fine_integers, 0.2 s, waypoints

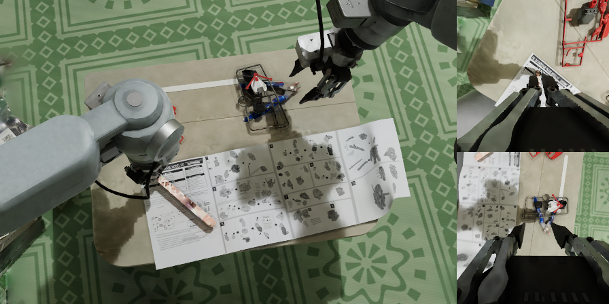R 544 -123 82, -8 45 -89, 98 19 1, 52. L 419 137 28, 2 3 -100, 71 -71 -1, 9. Camera 131 33 996, 31 -2 -95, -8 -100 0
54381,-12332,8185,-17437,-21240,-4293,5150,41864,13739,2757,-28858,-11961,-414,934

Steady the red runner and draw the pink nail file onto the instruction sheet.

55583,-12664,7867,-17091,-21557,-4124,5234,41676,13170,2396,-28907,-11908,-423,0
